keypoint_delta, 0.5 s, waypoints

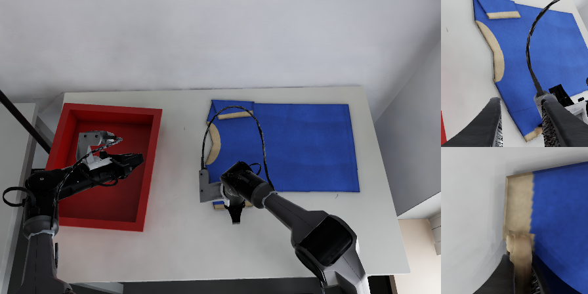R 39 1017 292, 3 100 -2, -6 2 100, 12. L -200 805 338, 65 53 54, 74 -60 -30, 27. Camera 1035, 0 91 42, 100 0 0

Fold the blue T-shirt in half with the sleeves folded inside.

R527432559445497521450495498 L500500500503497499497502501
